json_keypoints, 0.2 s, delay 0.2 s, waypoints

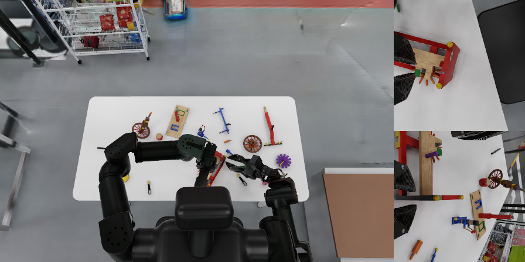R 383 -140 73, 44 75 -50, 86 -51 0, 21. L 324 -22 116, 2 3 -100, 26 96 4, 14. Camera 29 1 1346, 37 1 -93, 1 -100 -1
{"right": {"points": [329.9, -229.4, 133.1, 365.1, -129.4, 73.3, 400.2, -150.1, 73.3]}, "left": {"points": [321.6, -26.1, 236.1, 328.6, -5.8, 116.8, 319.6, -38.9, 115.6]}}

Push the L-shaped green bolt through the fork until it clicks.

{"right": {"points": [323.1, -240.5, 139.9, 358.5, -140.1, 80.9, 393.5, -160.9, 80.5]}, "left": {"points": [321.0, -25.9, 236.0, 328.5, -4.4, 116.9, 319.3, -37.9, 115.3]}}
